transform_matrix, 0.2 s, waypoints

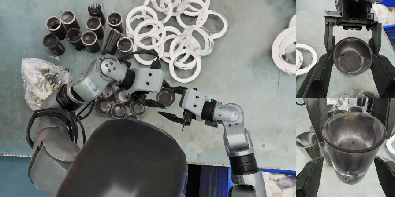R 228 7 113, -8 92 -38, 100 8 -1, 62. L 228 17 157, 9 -81 -57, -99 -12 1, 46. Camera 95 4 734, 19 8 -98, 39 -92 0
right matrix: -0.016 0.997 -0.078 0.228 0.377 0.079 0.923 0.007 0.926 -0.014 -0.377 0.113; gripper: 0.062
left matrix: 0.074 -0.993 0.094 0.228 -0.569 -0.119 -0.813 0.017 0.819 0.007 -0.574 0.157; gripper: 0.046

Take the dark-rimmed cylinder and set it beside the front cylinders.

right matrix: -0.016 0.997 -0.078 0.228 0.377 0.078 0.923 0.007 0.926 -0.014 -0.377 0.113; gripper: 0.030
left matrix: 0.073 -0.993 0.094 0.228 -0.569 -0.118 -0.814 0.017 0.819 0.006 -0.574 0.157; gripper: 0.030
